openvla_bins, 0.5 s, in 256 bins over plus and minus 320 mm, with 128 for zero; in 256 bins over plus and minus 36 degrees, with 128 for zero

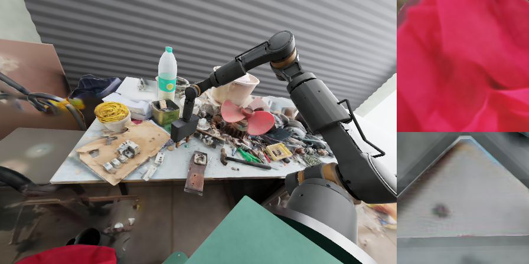R -85 57 700, -20 75 63, 66 -37 66, 59. L -696 610 404, -55 27 79, 71 -35 61, 72. Base. Head -42 45. Camera 511, 20 -75 -63

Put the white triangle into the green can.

130 125 123 127 129 127 193 128 128 128 128 128 128 255 128 128 128 128 128
